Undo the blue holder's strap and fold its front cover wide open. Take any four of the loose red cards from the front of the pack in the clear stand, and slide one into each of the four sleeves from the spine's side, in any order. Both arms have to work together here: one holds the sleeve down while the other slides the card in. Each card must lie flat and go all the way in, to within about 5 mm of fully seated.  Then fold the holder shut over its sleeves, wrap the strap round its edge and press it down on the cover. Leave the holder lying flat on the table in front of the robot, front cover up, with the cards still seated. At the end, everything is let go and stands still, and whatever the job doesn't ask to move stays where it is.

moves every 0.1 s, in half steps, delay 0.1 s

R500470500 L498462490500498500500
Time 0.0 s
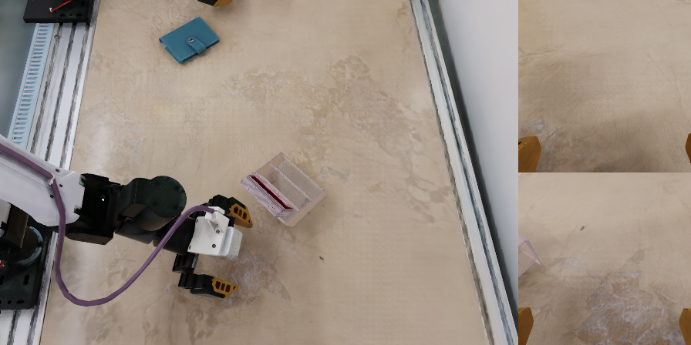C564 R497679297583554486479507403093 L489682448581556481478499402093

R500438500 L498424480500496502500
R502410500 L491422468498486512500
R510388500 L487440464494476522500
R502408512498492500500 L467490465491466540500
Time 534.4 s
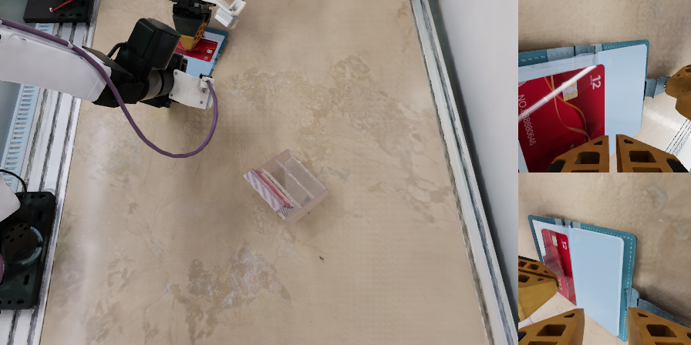C564 R463683390521573565474568432025 L463685407484575435479434428000

L494532500
L494534500
L492538500500500506500
L492536500502500506500
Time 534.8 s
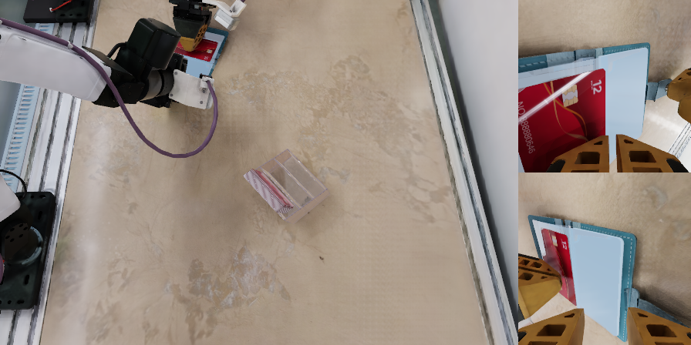C564 R463683390521573565474568432025 L463686406485575435479433428000

L490534502502500508500
L490526504502500506500
L492522504502502506500
L492522504502502506500
L492522504502502506500
L492522504502502506500
L492522504502502506500
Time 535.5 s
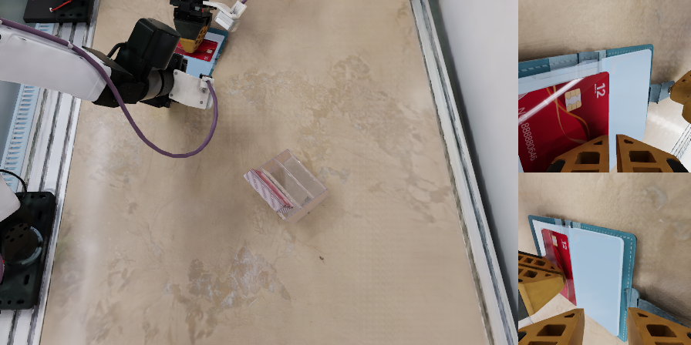C564 R463683390521573565474568432025 L463687406485574435479433428000

L492520504
L496514504
L496512506
L496512506
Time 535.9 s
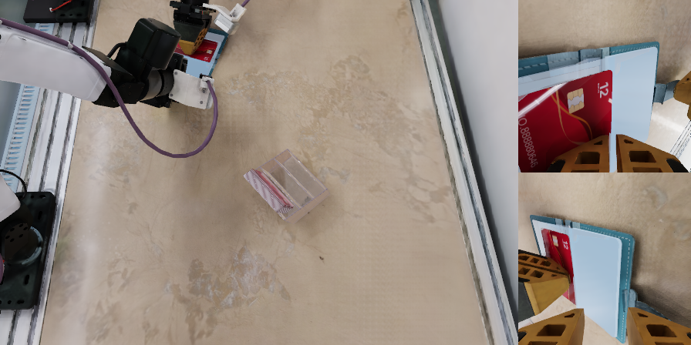C564 R463683390521573565474568432025 L463688406484574434480432429000

L498512506
L498512506
L498512506
L498512506
L498512506
L498512506
L498512506
L498512506
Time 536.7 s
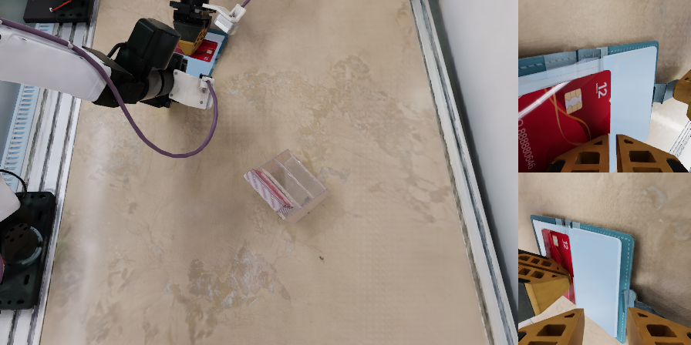C564 R463683390521573565474568432025 L463688406483573434479432430000

L500502506
L502492506
L504486512
L508480516506500500500
L512484524506500500500
L519490536508500500500
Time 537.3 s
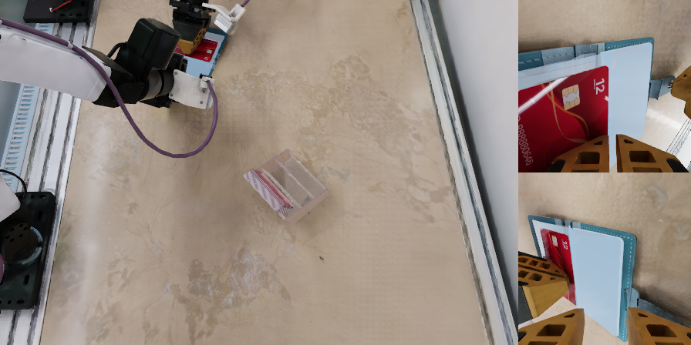C564 R463683390521573565474568432025 L462687406482573434480432430000

L521498542508500500500
L517506540508500500500
L511512530506502498500
L512514520504502496500
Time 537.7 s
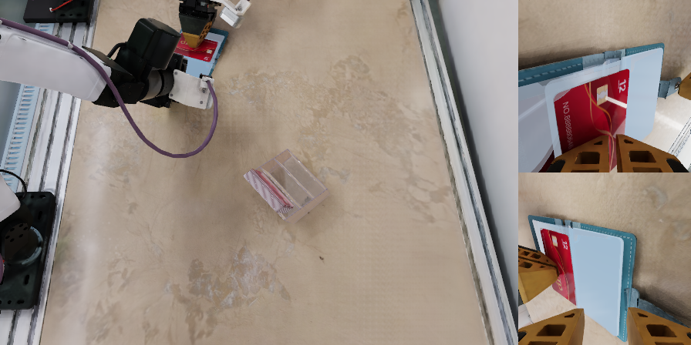C564 R463683390521573565474568432025 L465687410482574435480432429000

L510514516504500496500
L510518518506500498500
L510516522508500498500
L510512526508500500500
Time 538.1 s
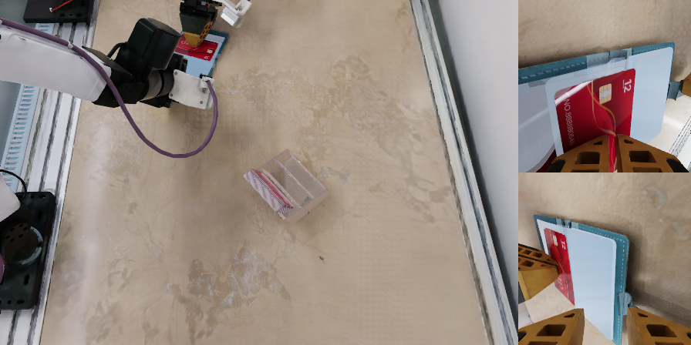C564 R463683390521573565474568432025 L465688411482572433479431431000

L511514532510500500500
L511514536512498500500
L511514538512498498500
L509516538514500498500
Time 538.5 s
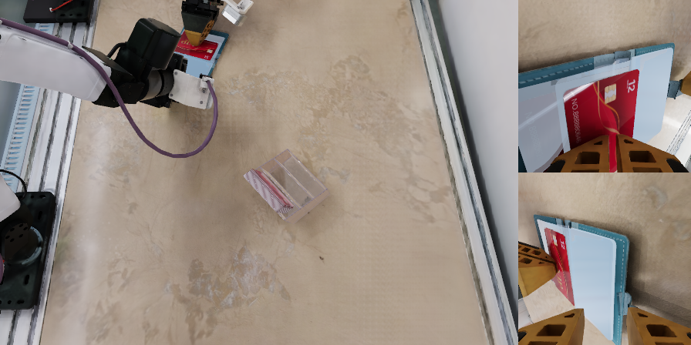C564 R463683390521573565474568432025 L466688412481571432480430432000

L507514532514500500500
L505514528514500500500
L504512522512500498500
L506510520510498498500
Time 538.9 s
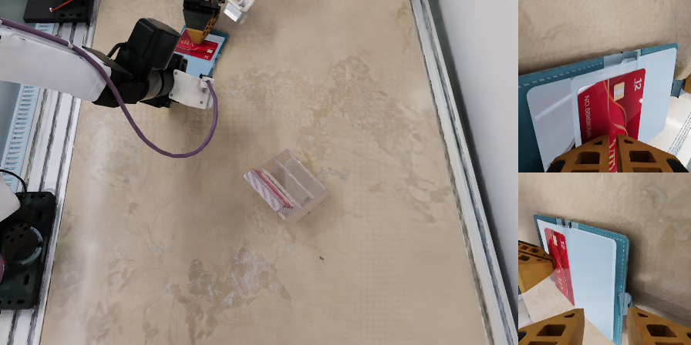C564 R463683390521573565474568432025 L467688413482571432479430432000

L506510520510498498500
L506510520510498498500
L506510520510498498500
L506510520510498498500
L506510520510498498500
L504510518510498498500
L504508514510500498500
L502508512508500498500
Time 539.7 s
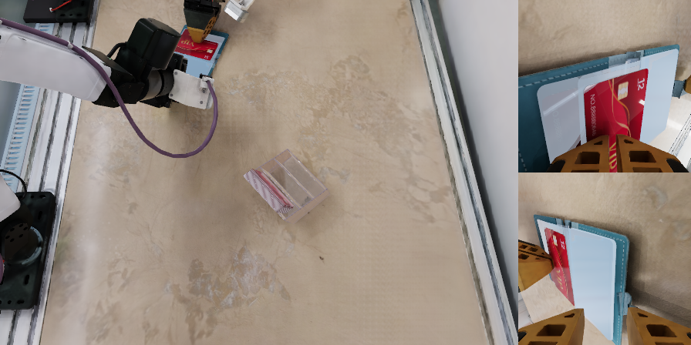C564 R463683390521573565474568432025 L467688414482571432480430431000

L502508512508500498500
L502508512508500498500
L502508512508500498500
L502508512508500498500
L502508512508500498500
R498508502 L502508510508500500500
R494518502498502500500 L502508510508500498500
R492524504 L502508510508500498500
R492528504 L502508510508500498500
R494534504 L502508510508500498500
R492538504 L502508510508500500500
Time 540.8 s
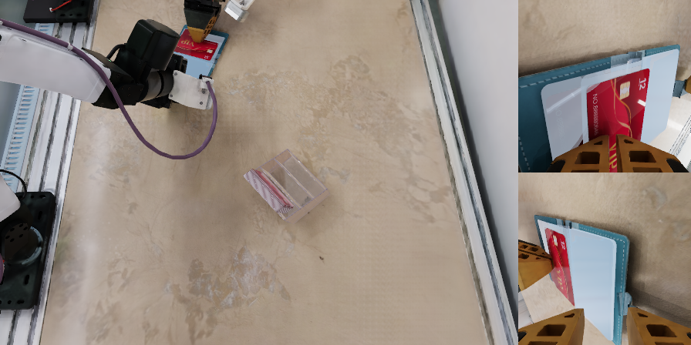C564 R463684390522572566474569432025 L467688414482572432480430431000

R492540502 L500508510508500498500
R490544500496502502500 L502508510508500498500
R490540500494502504500 L500508512508502500500
R490538500494502504500 L498508514508502500500
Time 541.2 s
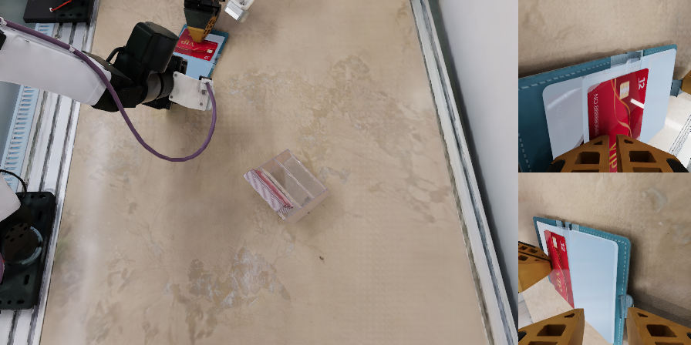C564 R463685390523571566475570433025 L467688414482571432480430431000

R490536500494502504500 L500510518510502500500
R490536502494502504500 L502512522510502500500
R490536500494502504500 L502512524512502500500
R490534500494500504500 L502512524512502502500
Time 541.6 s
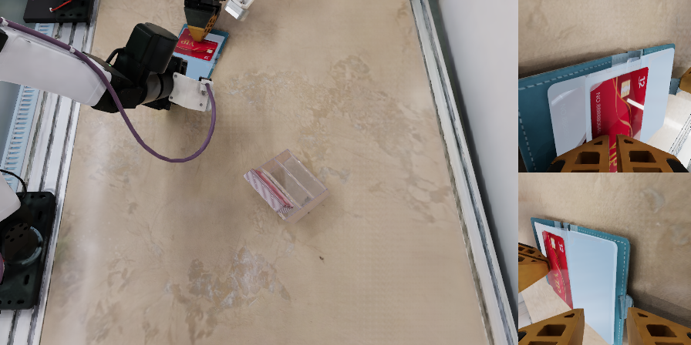C564 R463685390524571566475570433025 L467688415483572432480430431000

R490534502494500504500 L500514524510502502500
R490534502494500504500 L500512524510502502500
R490534500494500504500 L500512522508502502500
R490534500494500504500 L500512520508502502500
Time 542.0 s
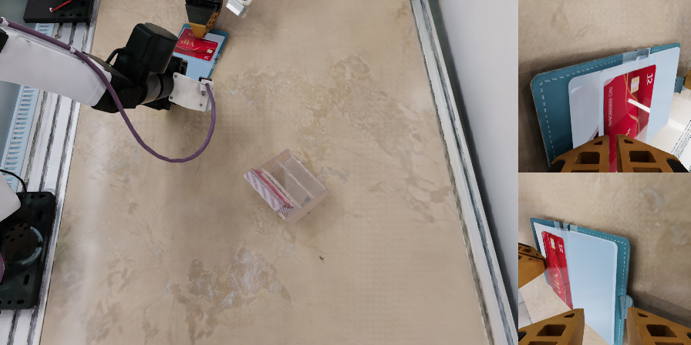C564 R463685390524571566475570433025 L468688417483573434479431430000

R490534500494500504500 L498512516506502502500
R490534500494500504500 L496512512506502504500
R490530502494500504500 L496510506
R488526502494498506500 L498510502504500502500
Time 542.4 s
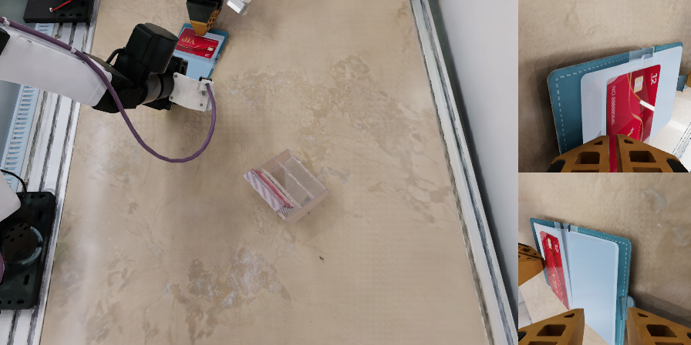C564 R463685390524571566475571434025 L468688419483573434479432430000

R488522498494498506500 L498512502
R488522496494498506500 L498512502
R488522496494498506500 L498512502
R488522496494498508500 L498512502
R488522496494498508500 L498512502
R488522496494498508500 L498512502
R488522496494498506500 L498512502
R488522496494498506500 L498512502
R488522496494498506500 L498500502
R488522496494498508500 L498488502
R488522496494498508500 L496480502508500502500
R488522496494498508500 L494472502512500500500
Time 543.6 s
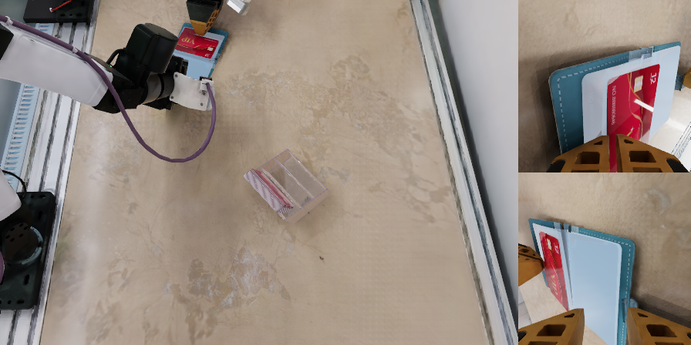C564 R463686391524571566476571434025 L468688419483573434479432430000

R488510496498498506500 L490466496516500500500
R488502498502498506500 L484458488518500500500
R490494498504496504500 L485458468520498494500
R492486498506496502500 L485462452522498490500
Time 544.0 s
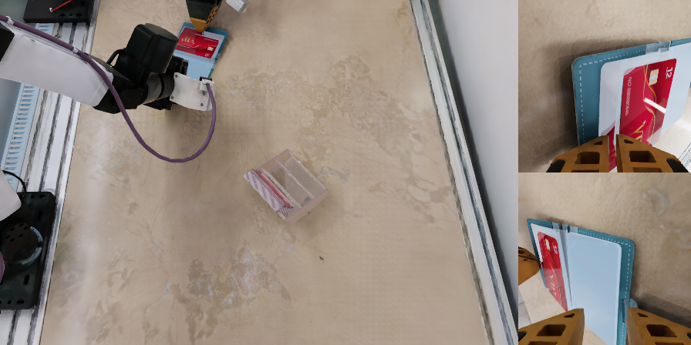C564 R463686391524571566476571434025 L468687421484581443478441422000

R494484494506496502500 L481470442524496488500
R496482494508496500500 L483478446524494488500
R494482494508496500500 L489482458516492490500
R494480494508496500500 L497480462512490490500
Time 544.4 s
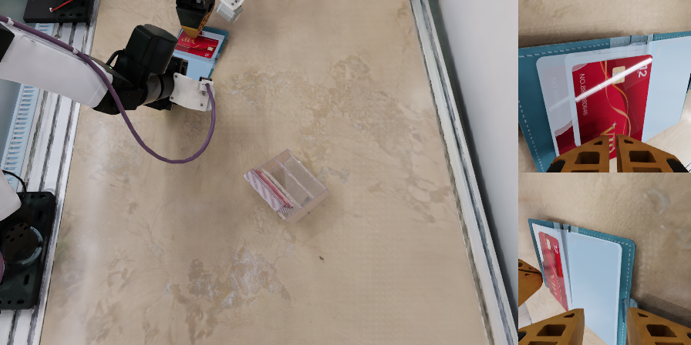C564 R463686391525570567476571434025 L465686415486590458473456414000

R494480494506496502500 L501478464510492490500
R496480494506496502500 L501476462508494490500
R496478494508496502500 L501472460504496488500
R496478492508496500500 L507468462500496488500
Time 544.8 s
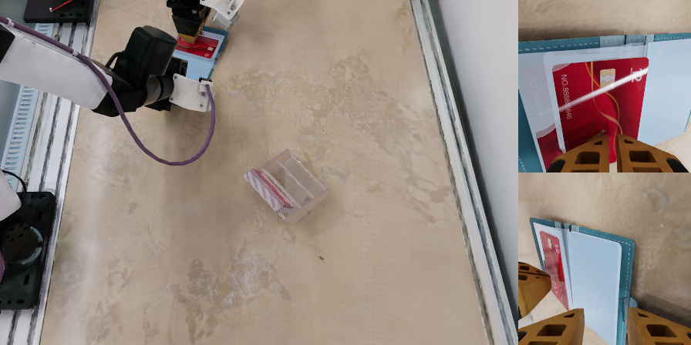C564 R463686391525569568476572435025 L463687413489594468474466410000

R498478494506496500500 L509466464496496488500
R498478496506496500500 L511466468492496490500
R500480496504498500500 L507468472488498492500
R500484496 L501470472488500496500
